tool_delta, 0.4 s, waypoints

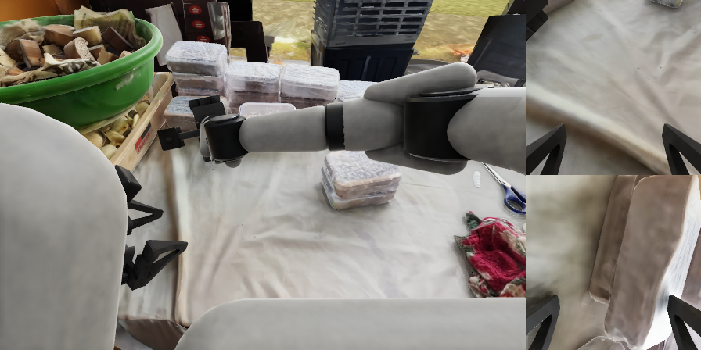R -136 369 520, -31 54 78, -19 -84 51, 88. L -156 353 226, 63 54 56, 67 0 -75, 79. Base. Camera 416, -1 71 70, 100 1 0

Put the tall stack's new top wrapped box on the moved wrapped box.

R496496497500500500499 L500500500501500500501 B500500500
